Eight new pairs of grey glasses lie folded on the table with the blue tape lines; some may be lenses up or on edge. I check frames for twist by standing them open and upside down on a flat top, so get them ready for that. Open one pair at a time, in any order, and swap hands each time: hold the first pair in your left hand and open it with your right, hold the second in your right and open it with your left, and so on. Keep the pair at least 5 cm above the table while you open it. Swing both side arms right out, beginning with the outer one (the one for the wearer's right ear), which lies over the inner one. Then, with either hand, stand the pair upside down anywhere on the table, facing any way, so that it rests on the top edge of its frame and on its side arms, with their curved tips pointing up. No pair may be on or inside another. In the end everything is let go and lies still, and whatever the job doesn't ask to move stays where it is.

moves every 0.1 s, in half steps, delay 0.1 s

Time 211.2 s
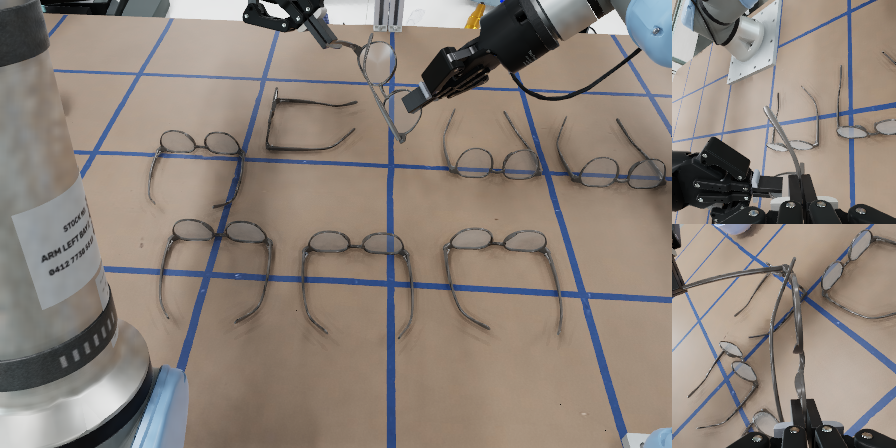C546 R523601393426568504552553567004 L498579393562561452428569495003

L496496501496502501517
R500500500496504501497 L492496514500500500517
R500500500490510499497 L489494526502500499517
R500500500475524501497 L477498552505498497509
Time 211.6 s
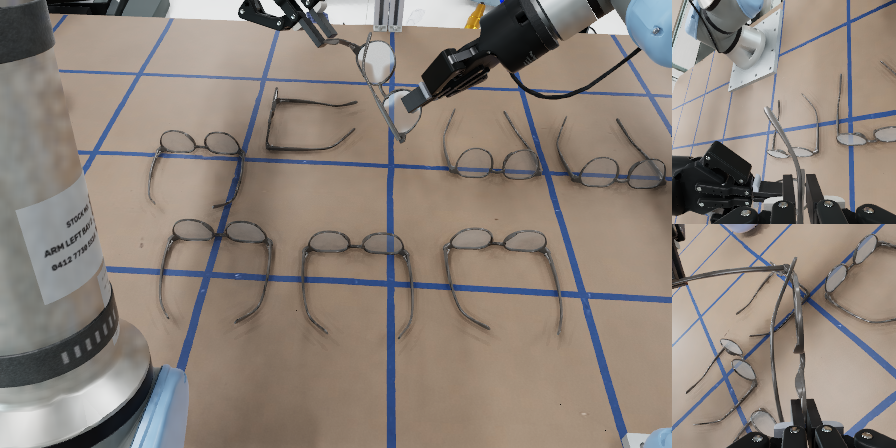C546 R523600393426567504550551569004 L498578393561560449428569494015

R500500500462534502497 L465500573509496496500
R500500500448548502497 L461522587512494495500
R500500500435558502497 L459540592516494494500
R500502500426568504497 L483566576521490493500
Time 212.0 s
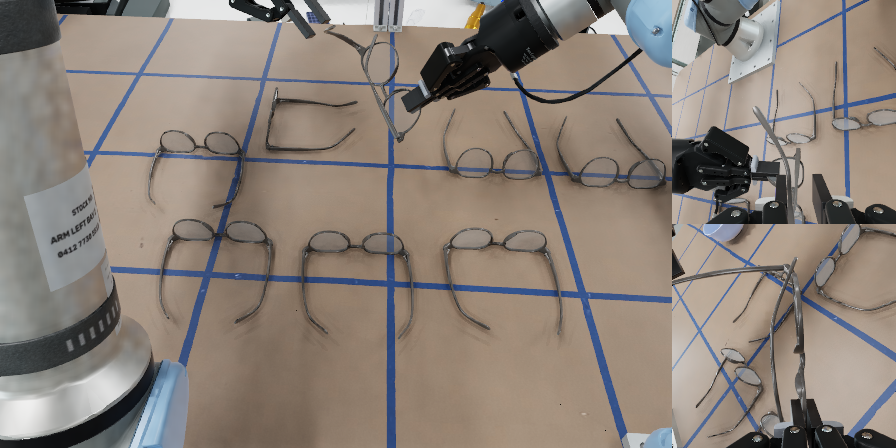C546 R523600393426567504558561554004 L494578400563561452429570496020

R500500500420574504497 L505584555524488490500
R500500500418576504497 L544592521524486490500
R500500500416576503497 L577594493522484488500
R500502500422570503497 L603582475515490490500
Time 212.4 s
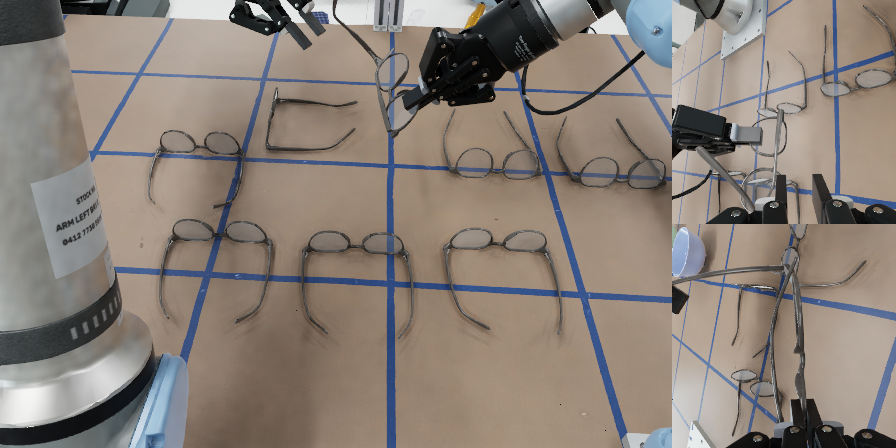C546 R522600393426567504567573514004 L494587408567563461431573500020

R500502500429566503497 L619572467508494492500
R500500500443552503497 L610558471502500494500
R500500500454542502497 L595548479495504496500
R500500500470528502497 L566536485495504496500
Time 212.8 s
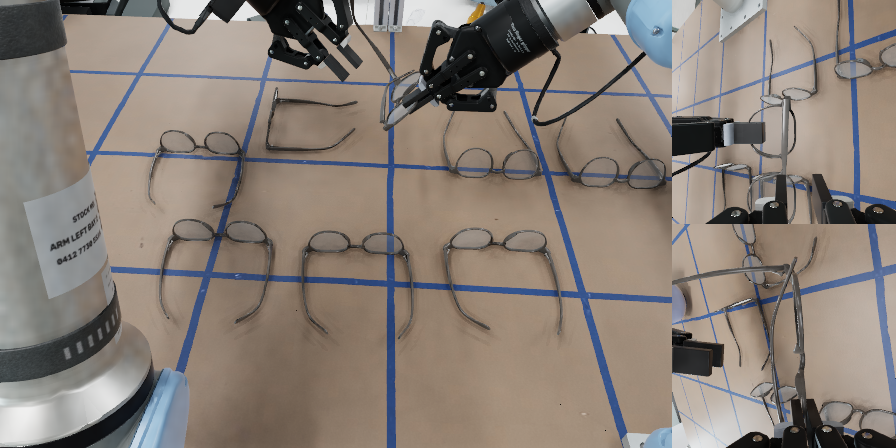C546 R523601393426568503564572473004 L507596404570563466434575501020

R500500500481516501497 L541524493494504498500
R500500500489508501497 L523514498
R501500498496504501497 L512508501
L506504502
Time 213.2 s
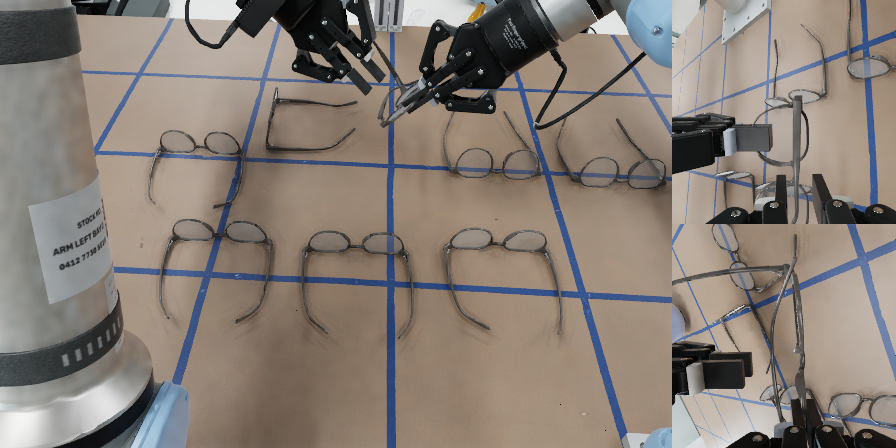C546 R522601393426568503561569461004 L514599403570561463434575501020

hold
hold
hold
hold
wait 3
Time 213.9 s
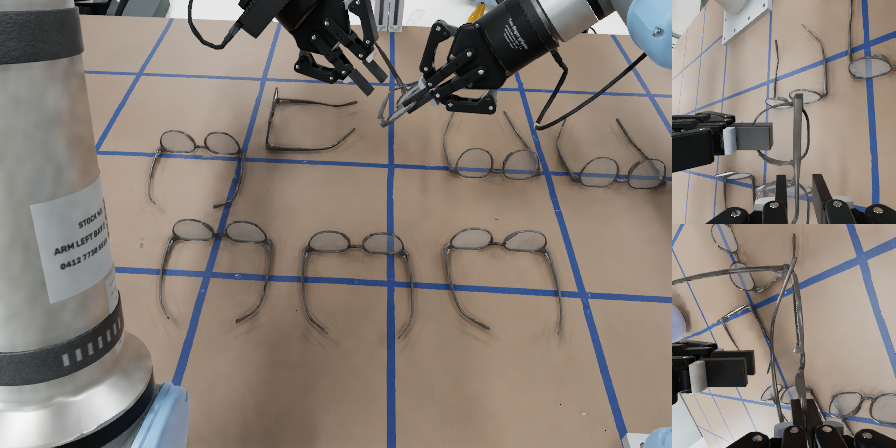C546 R523600393426567504561569460004 L514599403570561463434576501020

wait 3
L510508494
L520514489501502498500
L527522485
L530526481
L523522484501502498480
L518516488501502498480
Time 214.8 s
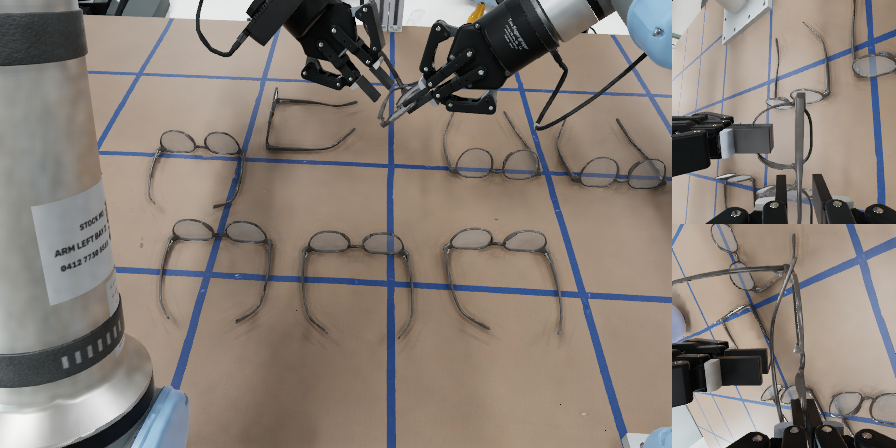C546 R523601393426567503561569460004 L517601402570561463435576501020

L510510493501502498480
L505506495
R499500502496504499497 L501500498504498499490
R499500502494506500497 L498496499509494498500
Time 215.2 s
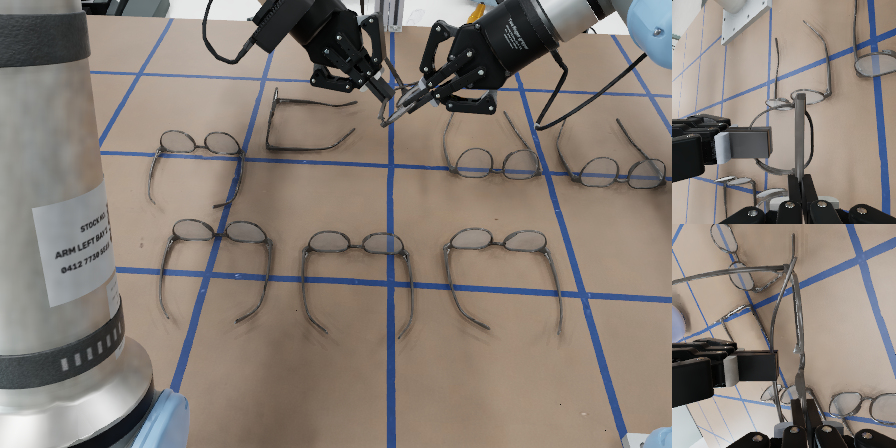C546 R523601393426567503561569460004 L518603401570560462435576502004

R499500502483514501497 L491488504519484499500
R498500501477522502497 L484480506530476498500
R498500501466530501497 L477470508540466497497
R498500499460536501497 L473464509549458495497
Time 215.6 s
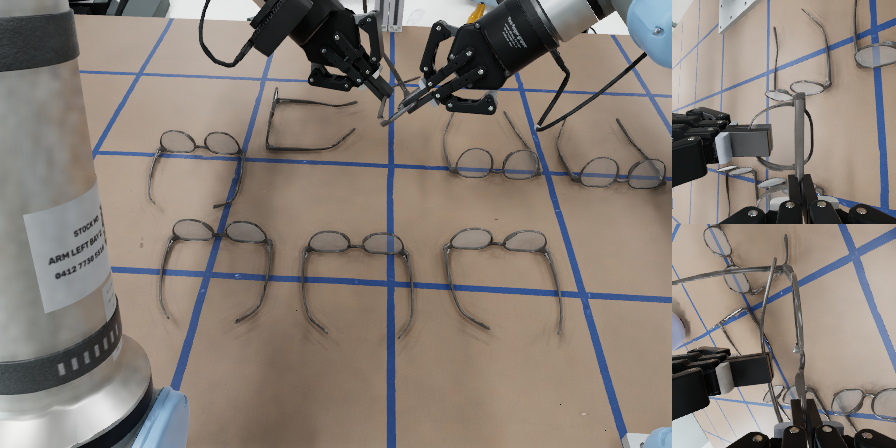C546 R523601393426568503559566453004 L517602402573562471436577504003

R498498499454542502497 L469460508556452493497
R498498499451546503497 L465458507562448493497
R498498499449548502497 L466458503562448493497
R498498499449548502497 L465460500562446493497
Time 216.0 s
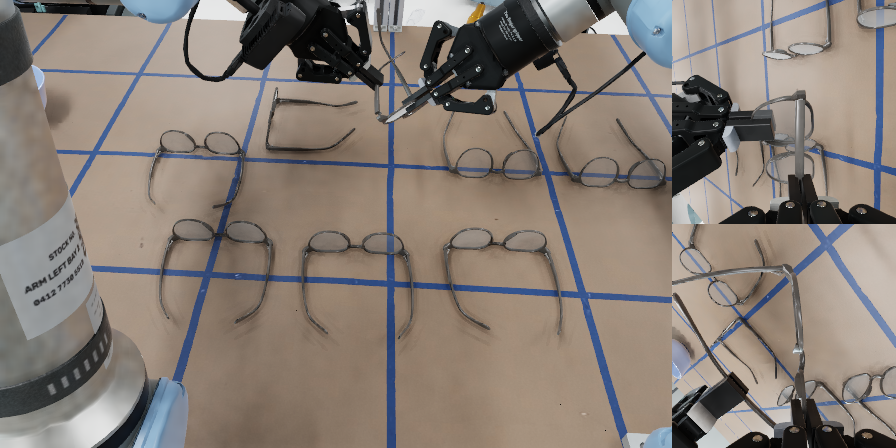C546 R523601393427568503549556433004 L514598404577564499436577509004

R498498499453544503497 L468464495558450492497
R498498499456540502497 L473468492554454492497
R500498500466532503497 L479474492543462494497
R500498500472526503497 L484480491533470495497
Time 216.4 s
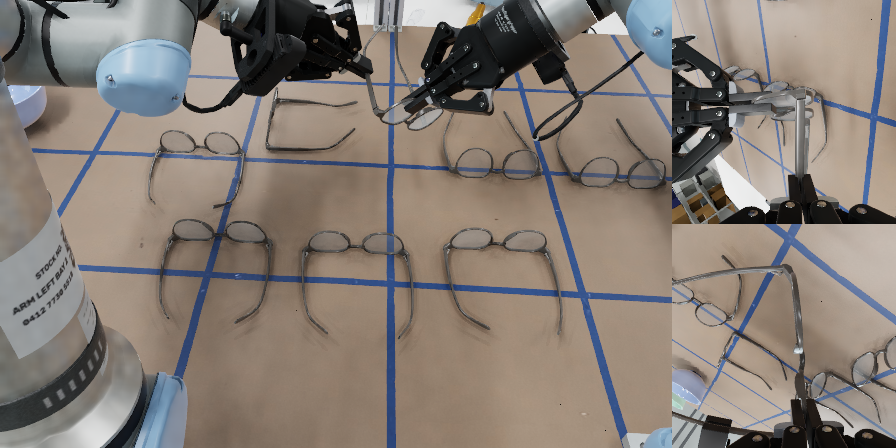C546 R523601393426568503534541415004 L510593404575558531436575515003

R499498502483518501497 L490488491522480496497
R500498500489510501497 L496494493513488497497
R500498500494506500497 L500498494507494498516
L500500494502498499516
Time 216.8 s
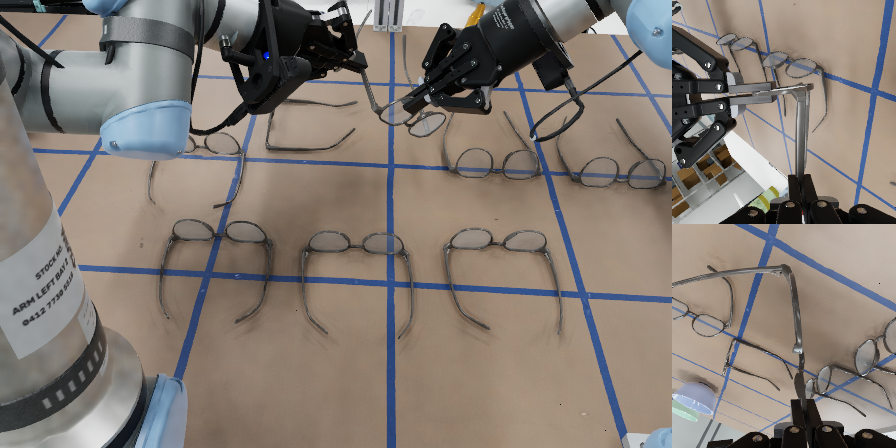C546 R522601393426567503526533409004 L508591404572552545436575517004

L493494490500500500516
L483490485500500500516
L469478477500500500510
L454468471
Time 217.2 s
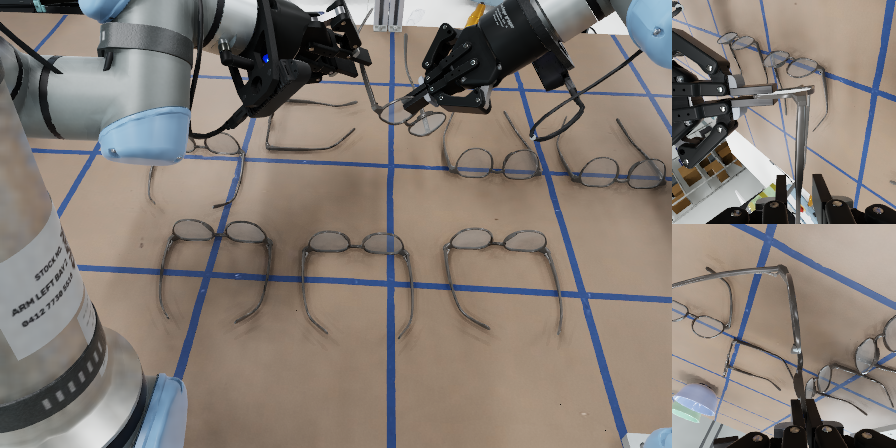C546 R522601393426567503525532409004 L508591403572552546436575517020

L453466468
L454468471
L467476478
L477486485
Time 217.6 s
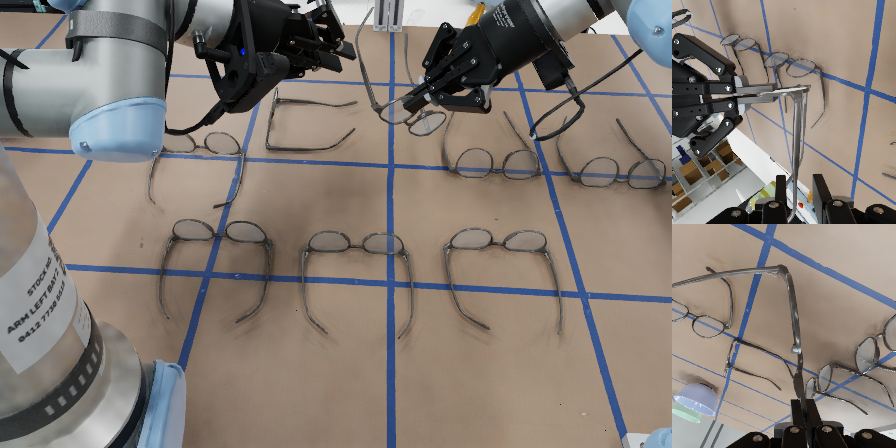C546 R522600393426567503525532409004 L503587400572552546436575517020

L488492490
L493496494
L497498497
hold
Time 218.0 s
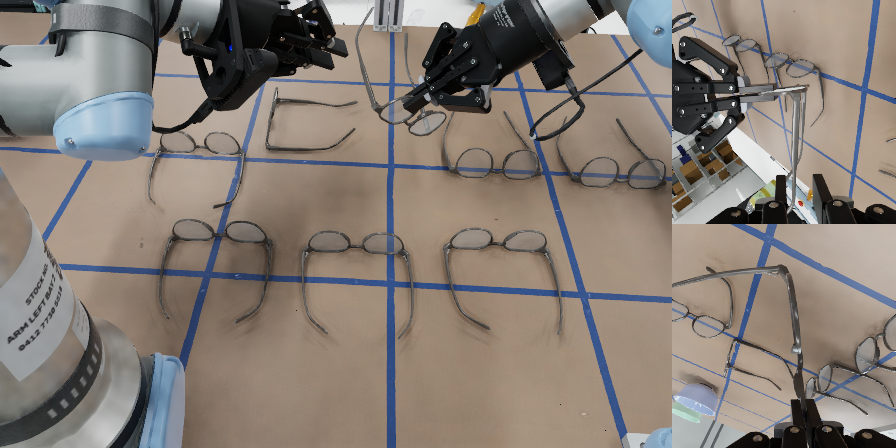C546 R522600393426567503525532409004 L501586398572552546436575517020

hold
hold
R502508499507492490497 L483494495494502513500
R505514497514484479497 L466486495487502523500
R512530495528462454497 L433470494477504545500
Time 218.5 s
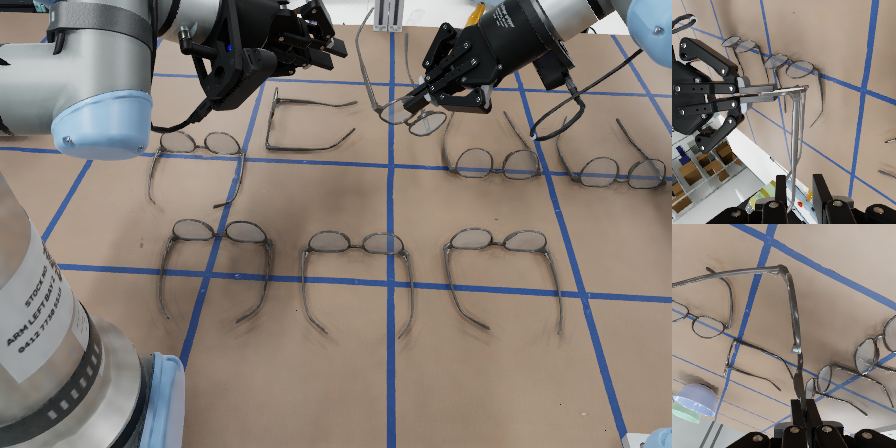C546 R523601393427568503526532409004 L500585398572553545435574516020

R510526494525464457497 L436470492477504543500
R514534494533448441497 L410456489468506562500
R519544491536428425497 L383442482457508579500
R526556489539406407497 L355428478445510599500
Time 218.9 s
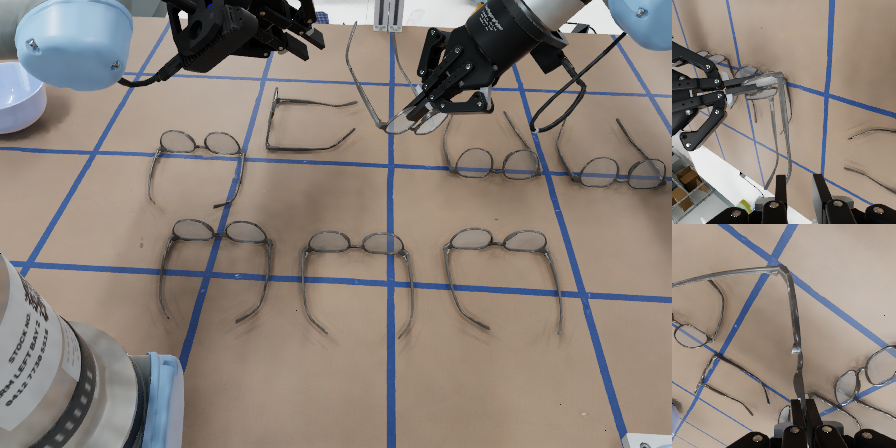C546 R524604393441581501546535419004 L492582398560570538422562510020

R529570485533388397497 L341420474441514608540
R531576486525378391497 L334414470438516609540
R529588487511388401497 L358424473445514593540
R526598491502398413497 L384434478454512574540
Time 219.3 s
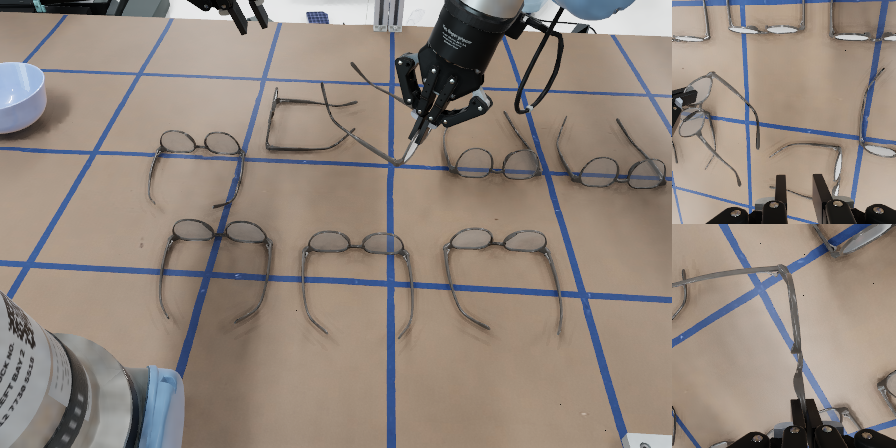C546 R527613391479598497586517452004 L474574396526595517404526503025

R518604495499428437497 L423454485469508550540
R511608497497452458497 L453470491481506530540
R507600498498472477497 L476484497491504516528
R502590499499486487497 L488492499495502509527
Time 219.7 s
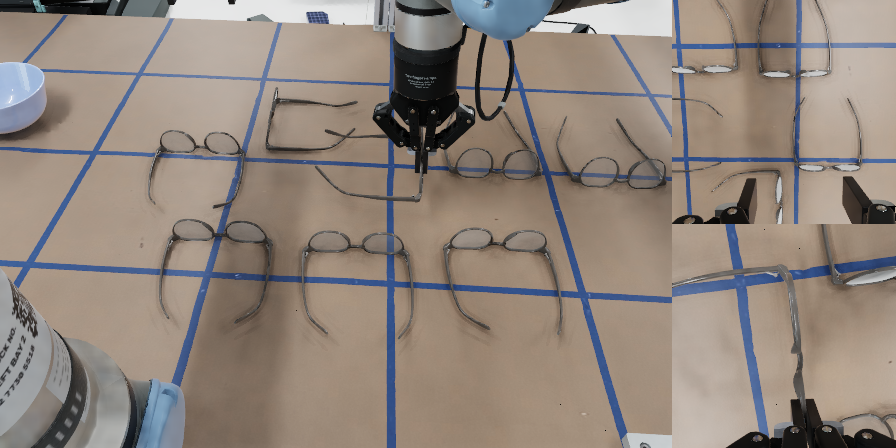C546 R530625390510599495598490483004 L463568394503600501400503505063

R501566498498492493497 L496496501499500504521
R501546496 L498498499499500502508
R501528498
R501516498
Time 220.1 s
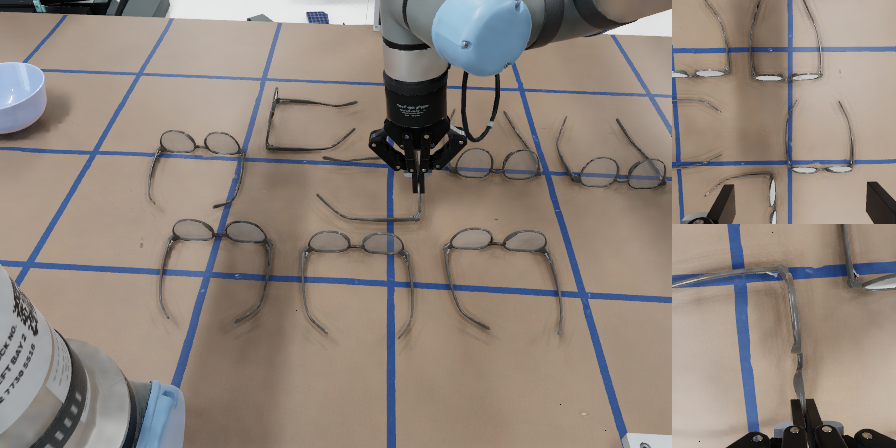C546 R530633390514599495598486488004 L462568394500600500400500505087

R501510498500500500519
R501508498500500500519
R501506498500500500519
R499504498500500500519
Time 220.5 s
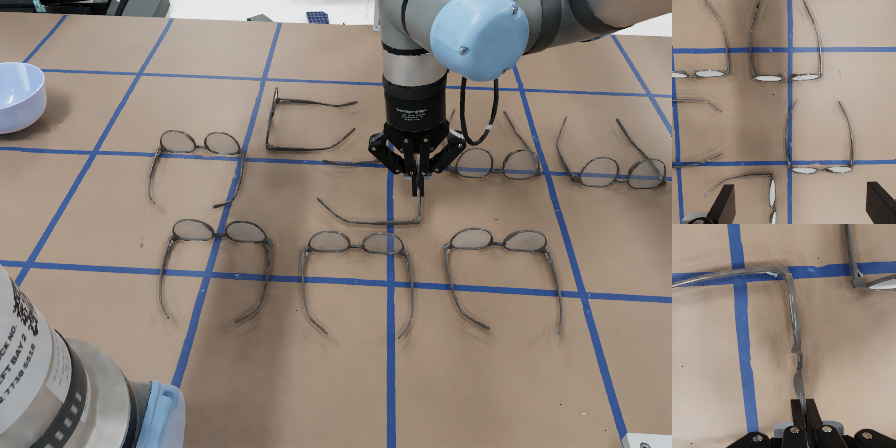C546 R530634390514599495598486488007 L462568394500600500400500505087

R499504498500500500512
R499504496
R501504496
R501504496
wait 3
R498486499
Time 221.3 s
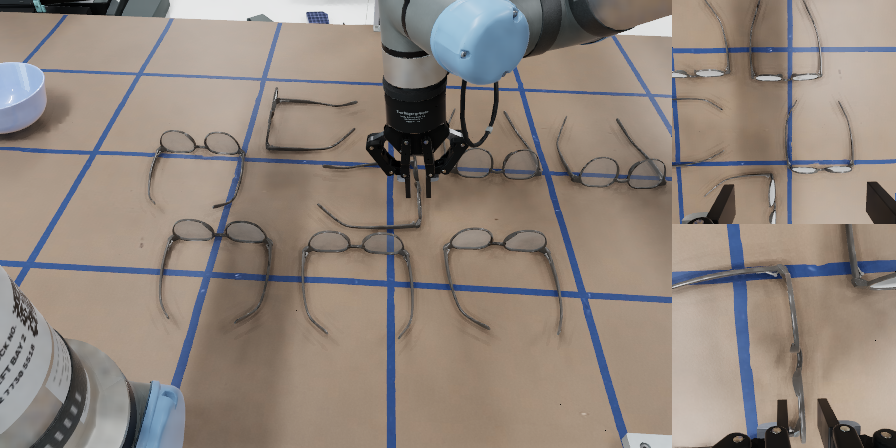C546 R530635390514599495598486488022 L462567394500600500400500505087

R496470501
R495438503
R495410505
R521386500501500502500
R547368495
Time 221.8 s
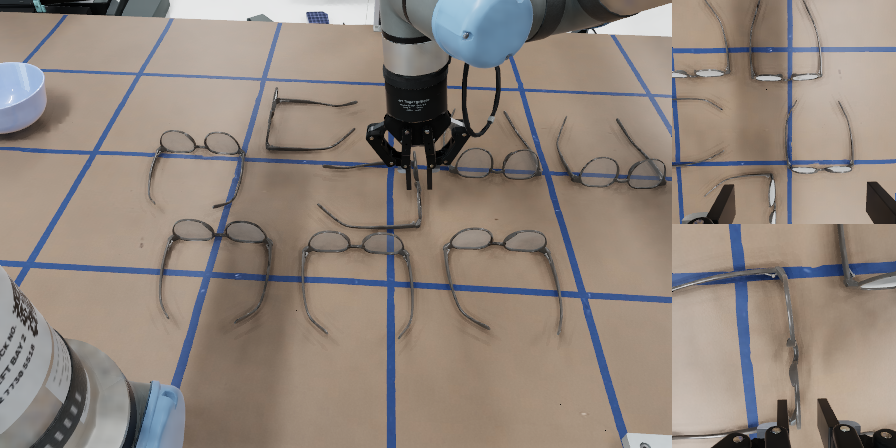C546 R530629390514599495598485488022 L462567394500600500400500505087

R593360487502500507500
R630356481502500509500
R668350472503500511540
R692344467503500511540
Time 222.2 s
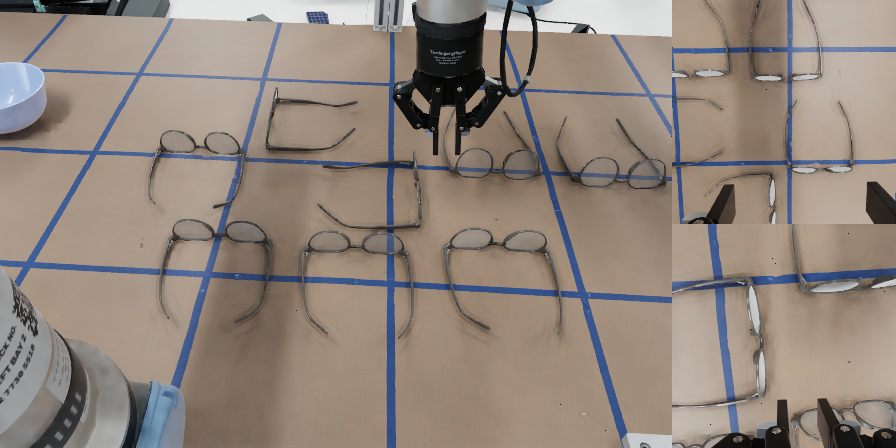C546 R539613389512599496599488488022 L462567394500600500400500505087

R710338463504500514540
R719334460504500514540
R715338461504500514540
R706344460505500512540
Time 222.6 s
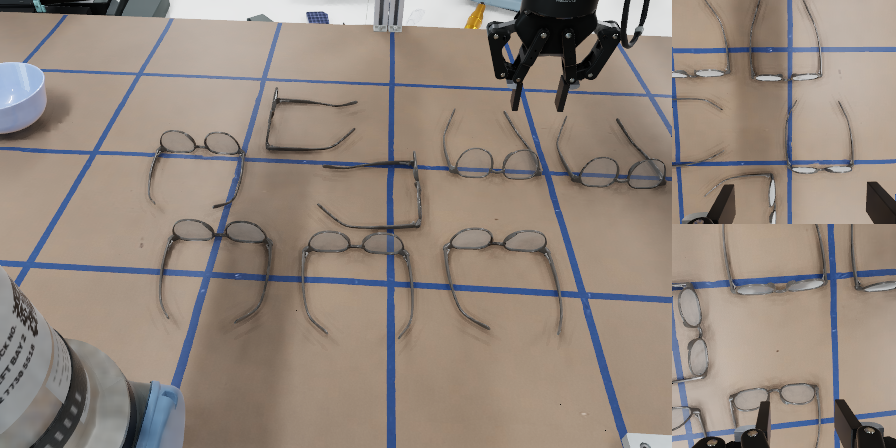C546 R564593385506600497599493488053 L462567394500600500400500505087

R681364464503500511527
R658380470504500509525
R614412478504500507521
R579438485503500505509
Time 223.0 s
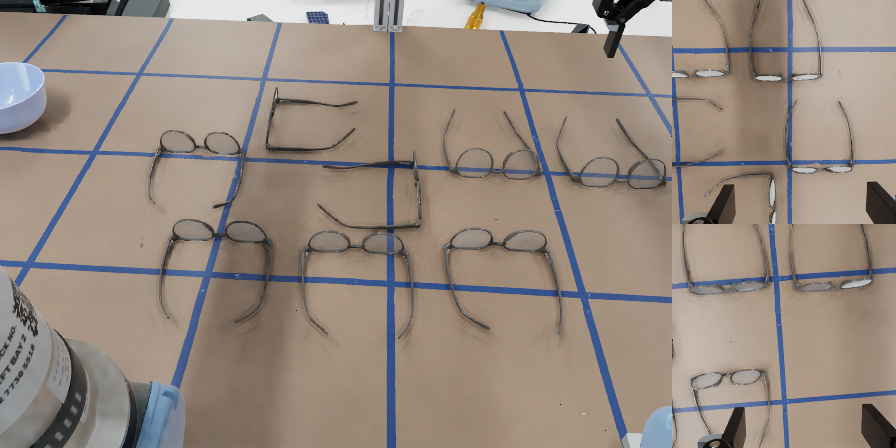C546 R586577381502600499599498488083 L462567394500600500400500505087

R546462490
R524478494
R513488497
R506492500
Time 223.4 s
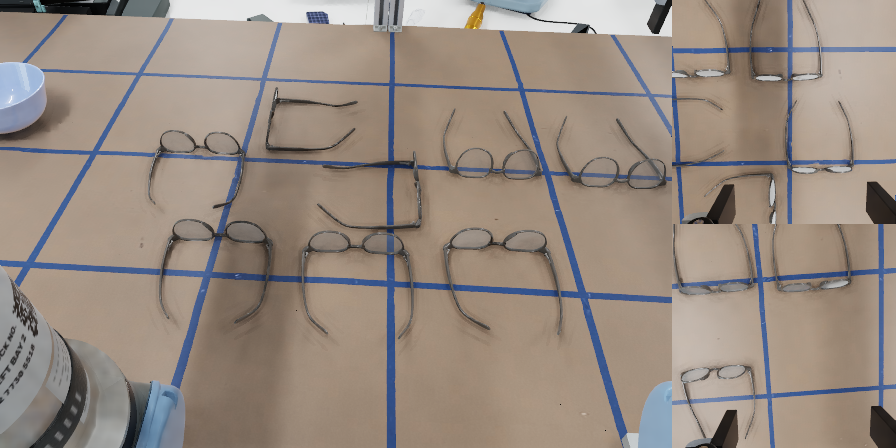C546 R594571380500600500599500488087 L462567394500600500400500505087

R502494501
hold
hold
hold
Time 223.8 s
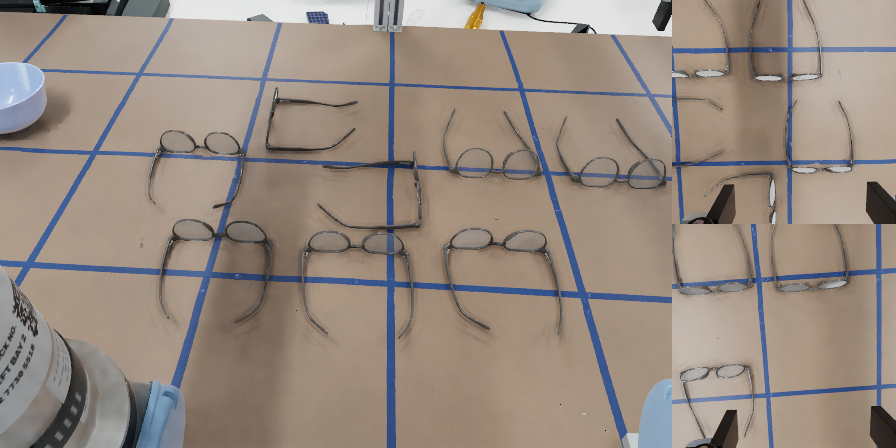C546 R594570379500600500599500488087 L462567394500600500400500505087

hold
hold
hold
hold
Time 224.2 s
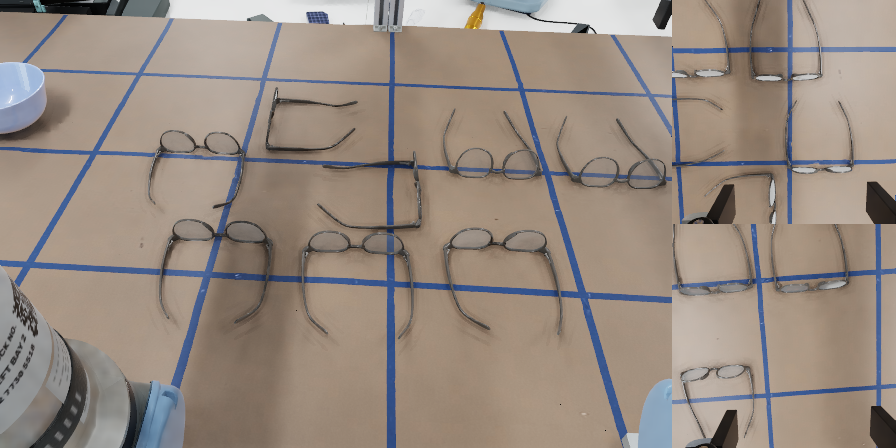C546 R594570379500600500599500488087 L462567394500600500400500505087

hold
hold
hold
hold
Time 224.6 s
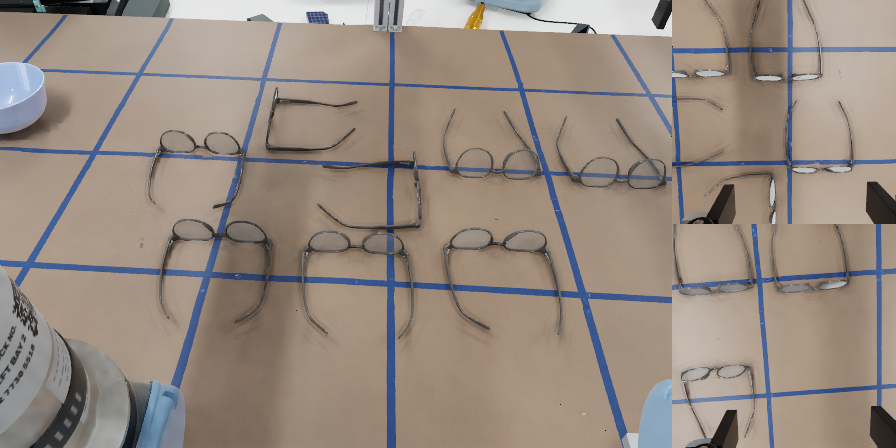C546 R594570379500600500599500488087 L462567394500600500400500505087

hold
hold
hold
hold
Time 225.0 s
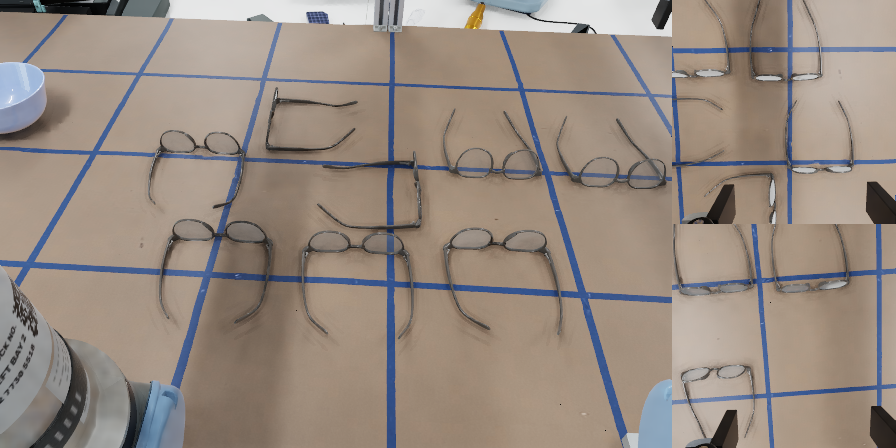C546 R594570380500600500599500488087 L462567394500600500400500505087

done
